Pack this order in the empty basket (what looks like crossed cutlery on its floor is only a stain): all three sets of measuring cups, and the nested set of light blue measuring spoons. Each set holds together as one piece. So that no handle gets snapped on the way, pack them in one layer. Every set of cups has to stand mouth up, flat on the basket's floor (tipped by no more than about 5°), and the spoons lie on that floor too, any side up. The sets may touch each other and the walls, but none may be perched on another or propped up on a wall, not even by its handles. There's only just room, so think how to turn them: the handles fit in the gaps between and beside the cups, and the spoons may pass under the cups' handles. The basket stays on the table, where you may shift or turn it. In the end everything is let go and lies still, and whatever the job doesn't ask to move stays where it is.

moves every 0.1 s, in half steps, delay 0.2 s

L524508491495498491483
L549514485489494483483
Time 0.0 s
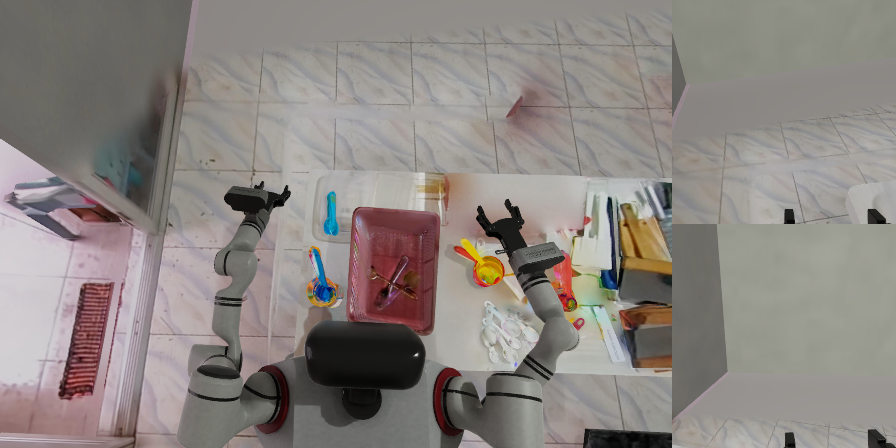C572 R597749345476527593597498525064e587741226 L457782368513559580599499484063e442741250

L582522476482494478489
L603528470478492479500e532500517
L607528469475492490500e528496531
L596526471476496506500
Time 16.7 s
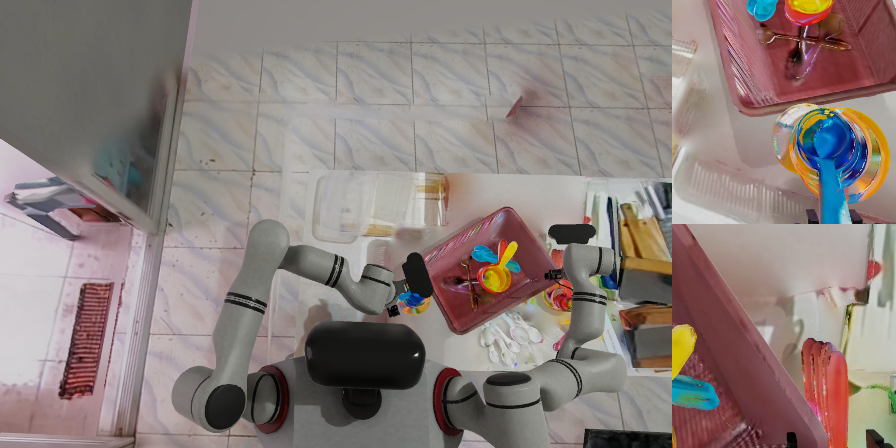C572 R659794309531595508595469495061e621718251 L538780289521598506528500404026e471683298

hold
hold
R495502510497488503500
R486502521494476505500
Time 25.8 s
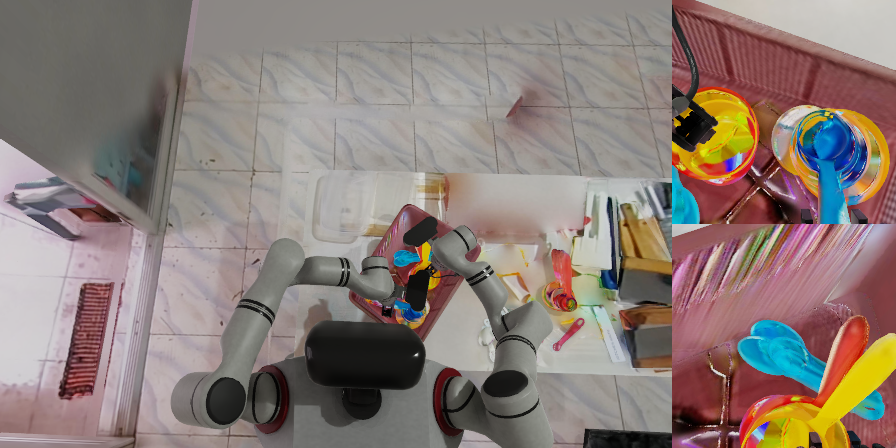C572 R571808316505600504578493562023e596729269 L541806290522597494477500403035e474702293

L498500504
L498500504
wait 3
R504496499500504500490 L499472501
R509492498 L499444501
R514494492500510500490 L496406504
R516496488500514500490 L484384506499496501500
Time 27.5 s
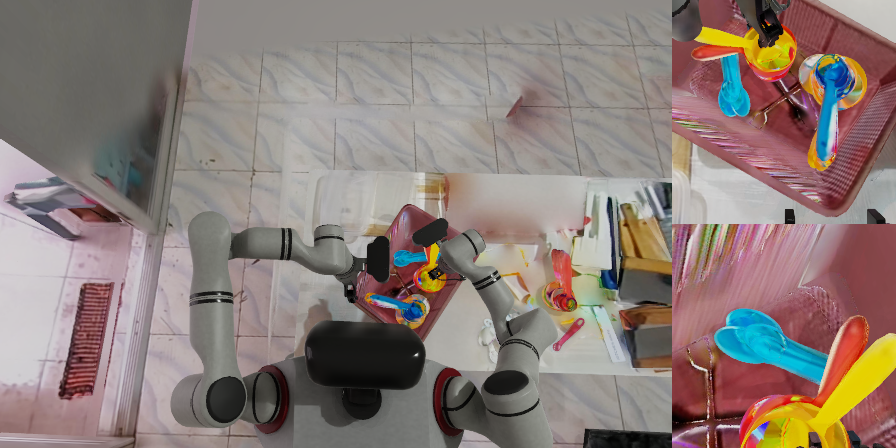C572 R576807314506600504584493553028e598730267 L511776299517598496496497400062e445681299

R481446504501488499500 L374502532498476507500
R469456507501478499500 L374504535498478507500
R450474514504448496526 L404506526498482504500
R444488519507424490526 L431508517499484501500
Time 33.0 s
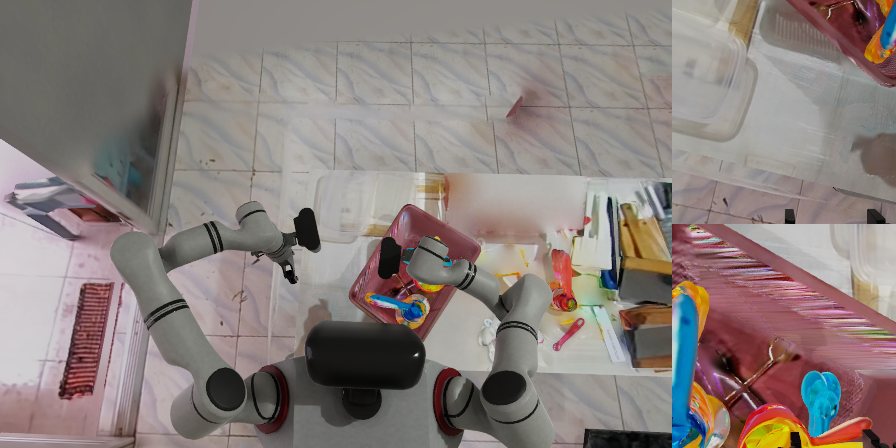C572 R561788318513597521511478597051e596720278 L473777310511599497520495402062e419678289

R610498434494536511500
R612502432494538511500e590478403
R609502435494538511500e581470399
R610500434493538510500
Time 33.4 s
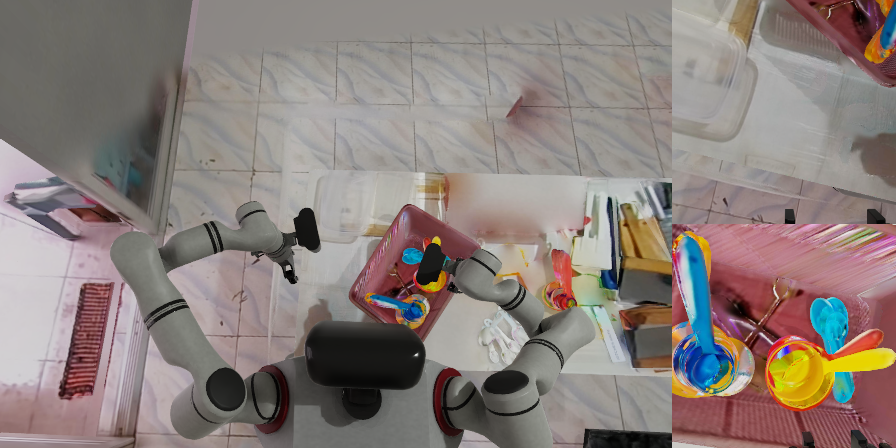C572 R582785305509598515535483592034e613720264 L473777310511599497520495402062e419678289

R609502432491538508500
R606504432491538508500
R607504434491540508500
R605518433491540508500
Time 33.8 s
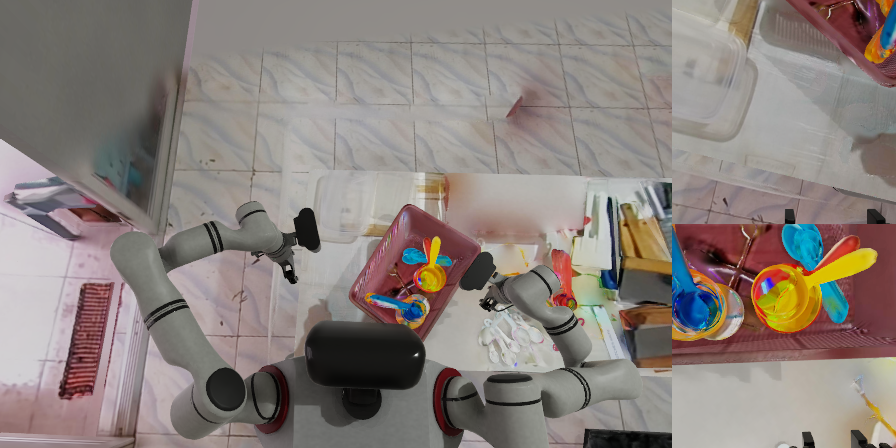C572 R604785293505599509560490580034e625714243 L473777310511599497520495402062e419678289

R600530435491540508500
R564540454493530507500
R532544479496520504500
R507528496497510503500
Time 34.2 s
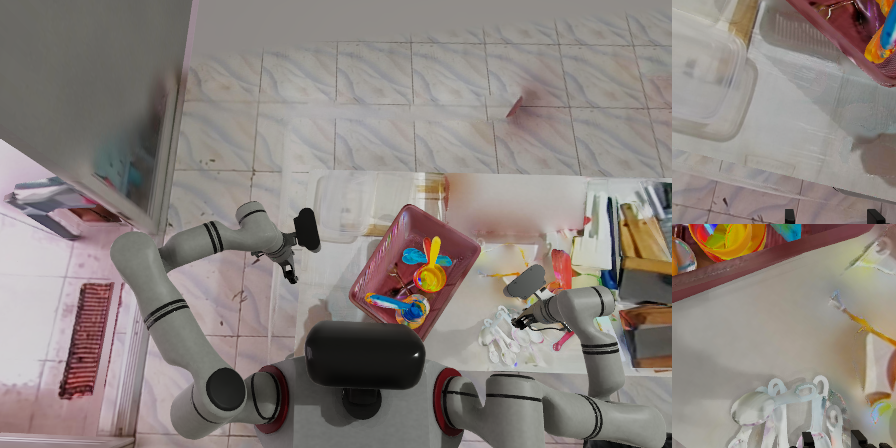C572 R624789280502600502579498561034e628710228 L473777310511599497520495402062e419678289

R501510499
hold
hold
hold
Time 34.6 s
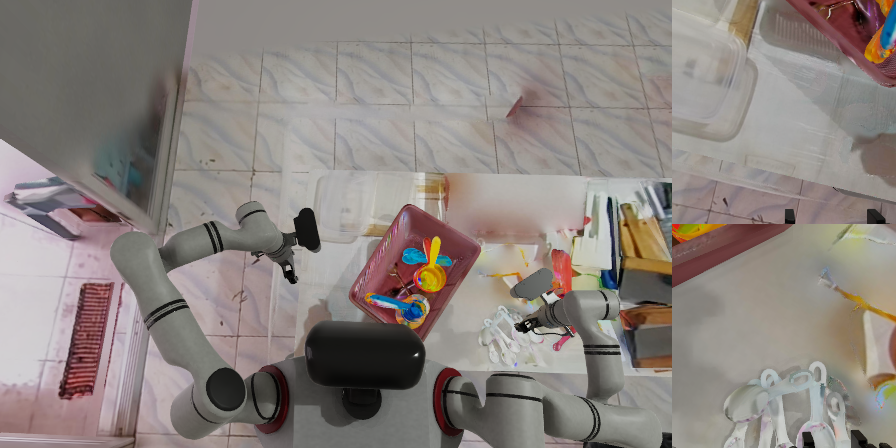C572 R627794278500600500583500555034e627711227 L473777310511599497520495402062e419678289

R494528511500502500493
R489556518500504500493
R488564517
R494560508
R497550503
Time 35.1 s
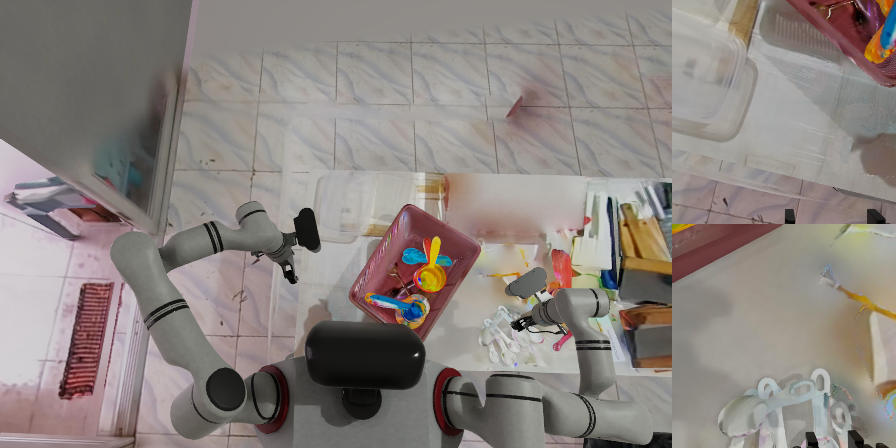C572 R626801280500600499584500554029e625715229 L473777310511599497520495402062e419678289

R497542503
R498528504
R498518504
R498506504503500500472
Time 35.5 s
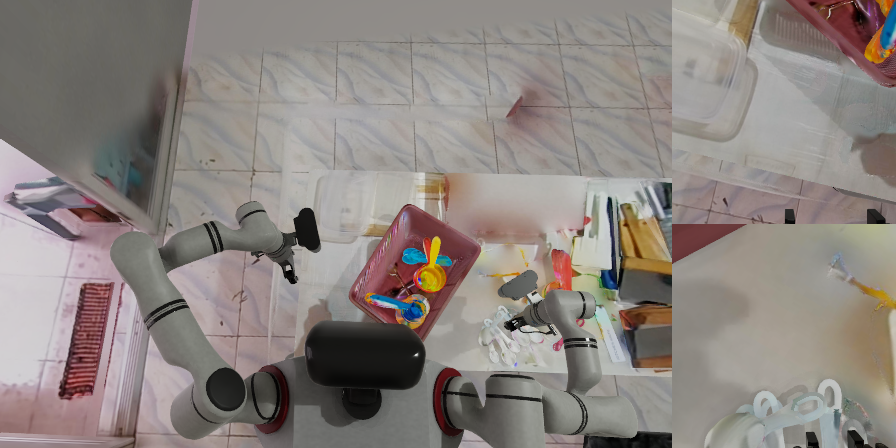C572 R625811280500600499585500553028e622719229 L473777310511599497520495402062e419678289

R500500503503500500472
R499498499500500500484
R500498500500500500484
R500500500500500500484
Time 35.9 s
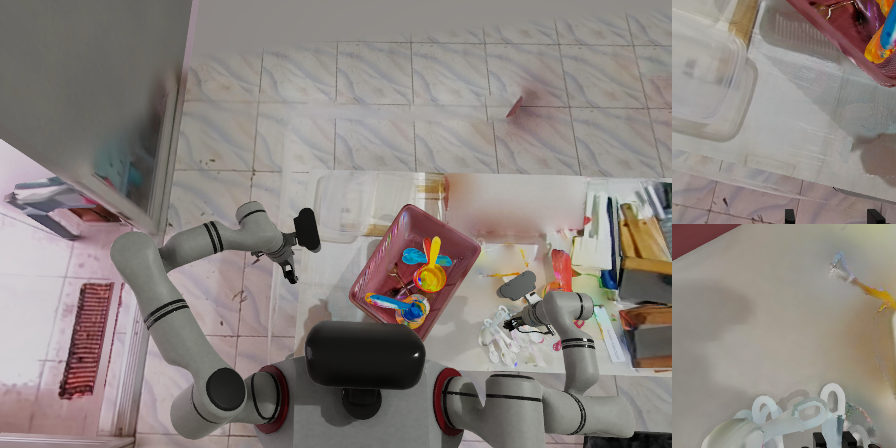C572 R625812281500600500585500553017e621720229 L473777310511599497520495402062e419678289

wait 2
R497498503
R494496505500496500490
R486496508500490500490
R480496511500486500490
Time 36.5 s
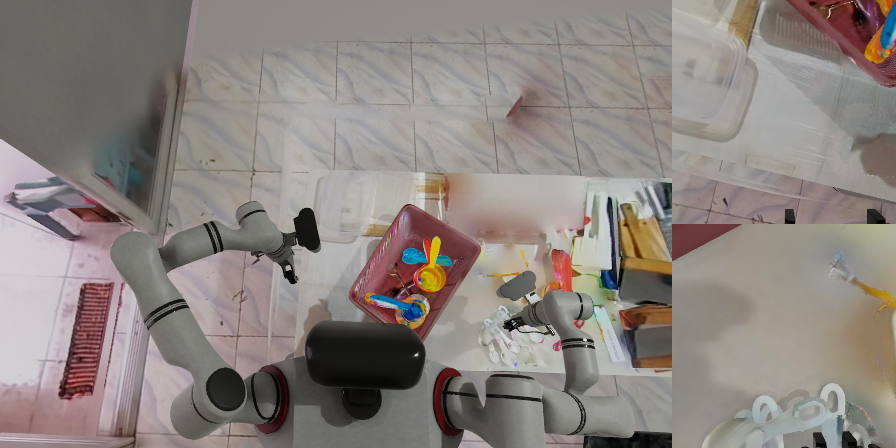C572 R625812281500600500585500553017e621720229 L473777310511599497520495402062e419678289

R477498513500482500490
R474498516500482500490
R477500513500484500490
R481502512501486501490
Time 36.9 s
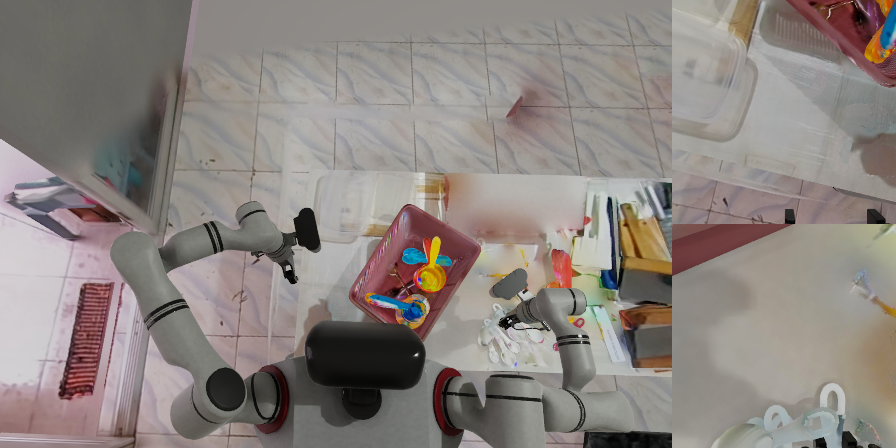C572 R621811283500600500579500561017e621720231 L473777310511599497520495402062e419678289

R488502508500492500490
R490504507500494500490
R494502503500496500514
R499500501500500500509
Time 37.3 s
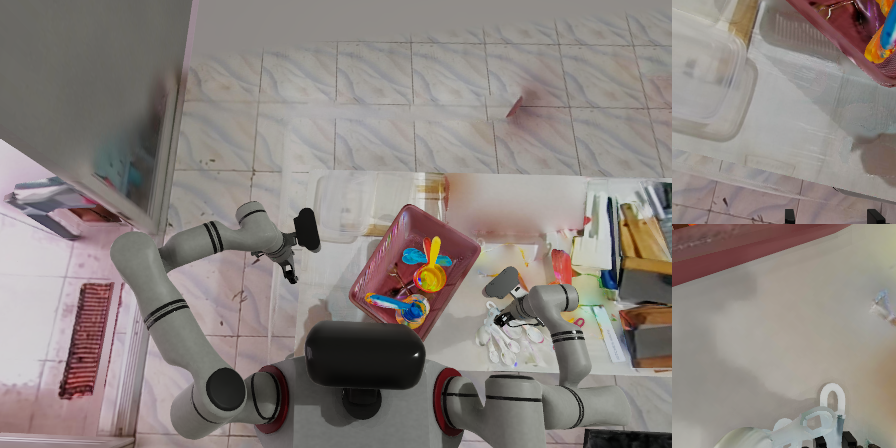C572 R618812285500600500574500567017e621721233 L473777310511599497520495402062e419678289

R500476503500500500506
R500454503
R503442503
R504440502
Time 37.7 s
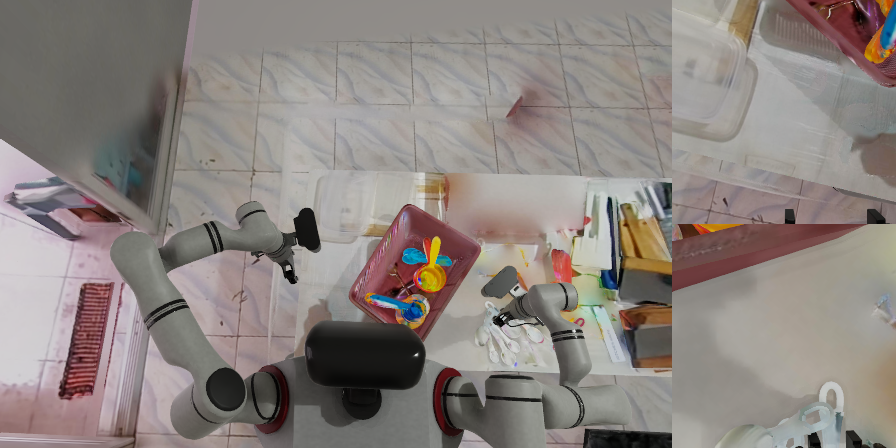C572 R617809285500600499574500568025e622720233 L473777310511599497520495402062e419678289

R533440518503514494536
R564440537505526490536
R586460549506540483525
R593478553509550481507
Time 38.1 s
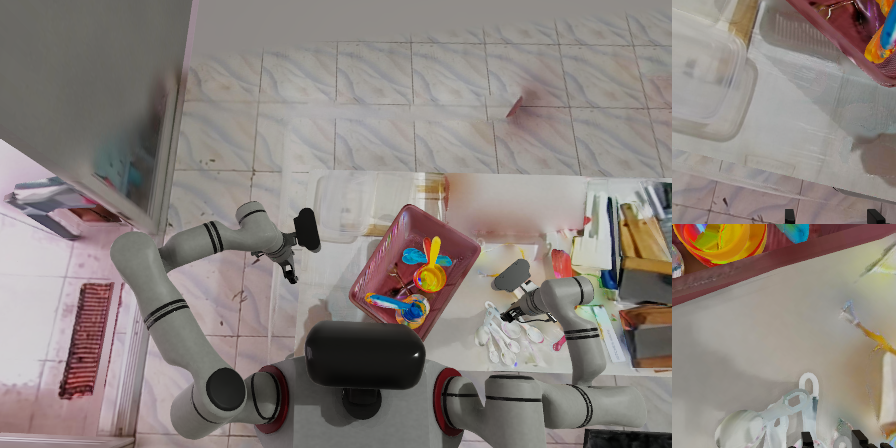C572 R622797287502600501578498562045e625715235 L473777310511599497520495402062e419678289

R595492556514550479500
R595496559515550481500
R592500559516550482500
R592500562519550482500
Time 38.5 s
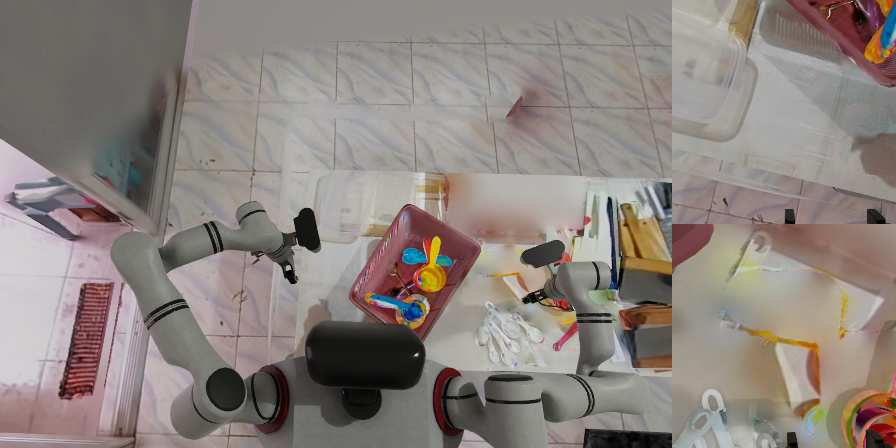C572 R641793297517598504594483530060e626713242 L473777310511599497520495402062e419678289

R569502548516536485500
R547504536512524489500
R521506516507512496500
R505500509
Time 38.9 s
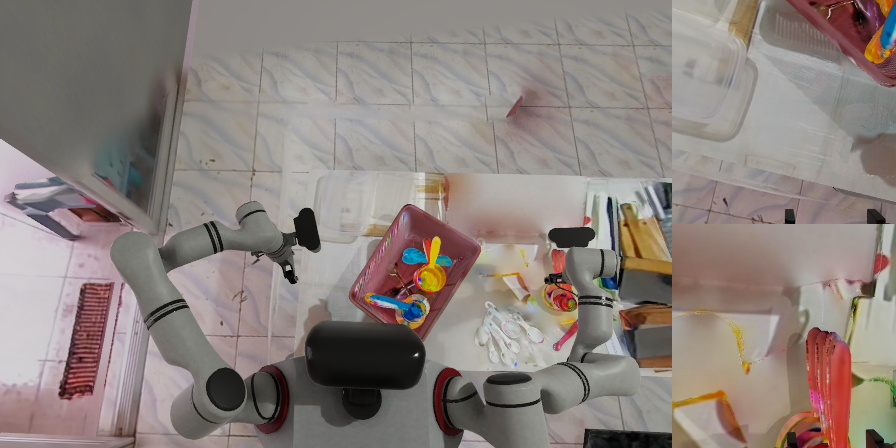C572 R658794307530595507595470497060e624714249 L473777310511599497520495402062e419678289

hold
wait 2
R505512517
R510524532
R512538527
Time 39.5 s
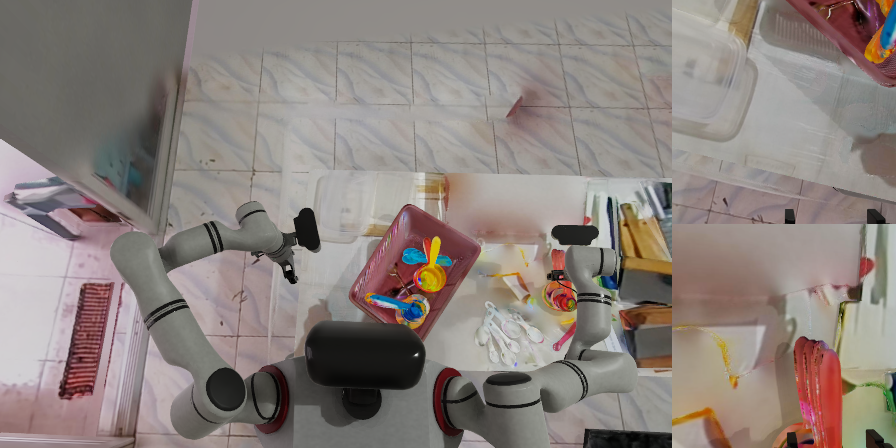C572 R660795309531595508595469493060e623715251 L473777310511599497520495402062e419678289

R512546513
R511544500
R508536503
R507526505
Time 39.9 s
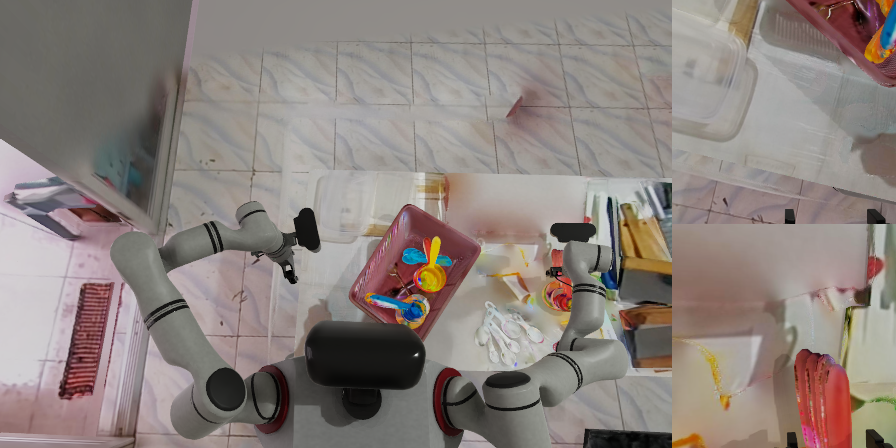C572 R663802312531595508595469493060e621716256 L473777310511599497520495402062e419678289

R504518502
R501506501499498499460
R499498501499498499460
R499498501500500500460
